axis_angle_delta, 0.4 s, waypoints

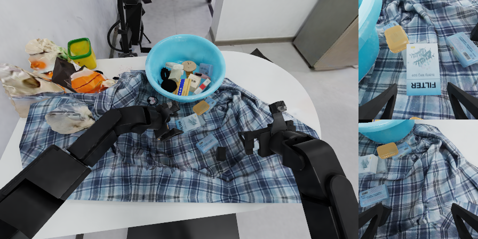R 433 -214 125, 68 19 -71, 27 -96 0, 99. L 501 28 48, 25 -74 -63, -96 -27 -6, 73. Base. Camera 219 24 568, 50 0 -87, 0 -100 0

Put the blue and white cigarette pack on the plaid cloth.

right position: 0.0 0.0 0.0
left position: 0.4 -2.0 -1.7; rotation: -0.35 0.47 -0.81 0.9; gripper: 7.3
base: 0.0 0.0 0.0
